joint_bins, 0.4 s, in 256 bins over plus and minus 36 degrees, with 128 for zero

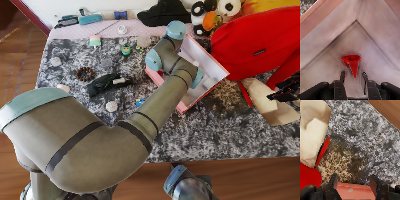R joints 46 -92 98 -98 -92 -85, 437 -495 291, -1 -3 -100, -67 74 -2, 61. L joints 50 -44 69 -114 -91 57, 666 -132 33, -1 0 -100, 99 -10 -1, 31. Camera 304 -16 713, 26 -2 -97, -3 -100 2

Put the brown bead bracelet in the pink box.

128 128 128 128 128 128 180 128 124 126 134 129 128 116
